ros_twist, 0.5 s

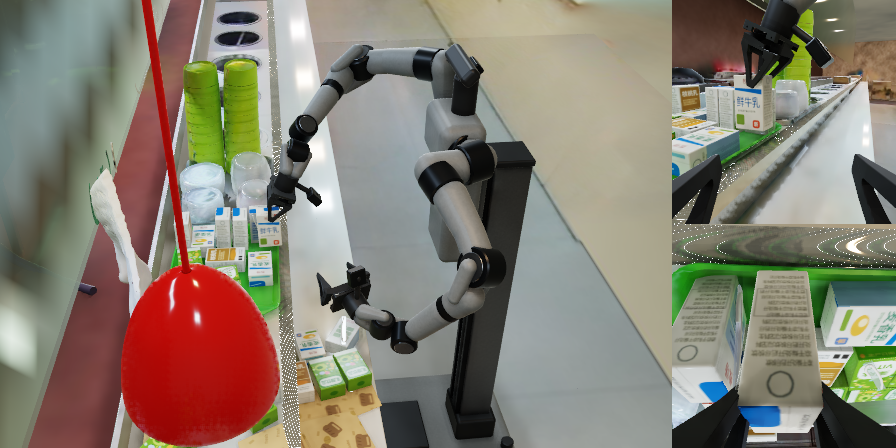R 472 -47 246, 41 3 -91, -2 100 2, 36. L 322 166 203, 39 -88 26, -92 -40 2, 83. Camera 464 1584 1324, -8 -82 -56, -99 10 0

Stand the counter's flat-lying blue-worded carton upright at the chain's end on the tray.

right_twist: {linear: {x: 0.011, y: 0.000, z: -0.010}, angular: {x: -0.04, y: 0.00, z: -0.02}}
right_gripper: {position: 0.000}
left_twist: {linear: {x: -0.001, y: 0.000, z: 0.000}, angular: {x: 0.00, y: 0.00, z: 0.00}}
left_gripper: {position: 0.084}
